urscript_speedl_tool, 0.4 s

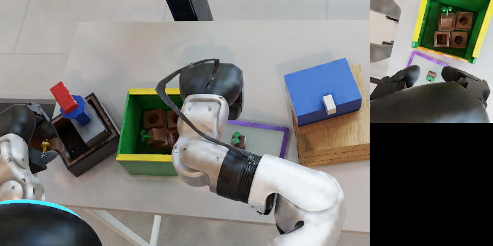R -140 725 356, -25 96 -10, -15 7 99, 31, tips -21 68 129, -22 106 124, -51 43 53. L -391 736 335, 28 96 5, -21 1 98, 21, tips 19 68 125, 15 91 124, 47 33 51. Camera 854, -20 88 42, 97 23 0

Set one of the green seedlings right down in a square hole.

speedl(in_tool([0.027, 0.009, 0.012, 0.03, -0.09, -0.05]), a=5) # right
rq_move(183) # right
set_thumb([0.000, 0.000, 0.000]) # right
set_index([0.000, 0.000, 0.000]) # right
set_middle([0.000, 0.000, 0.000]) # right
speedl(in_tool([0.013, 0.070, 0.040, -0.13, -0.02, -0.54]), a=5) # left
rq_move(212) # left
set_thumb([0.000, 0.000, 0.000]) # left
set_index([0.000, 0.000, 0.000]) # left
set_middle([0.000, 0.000, 0.000]) # left
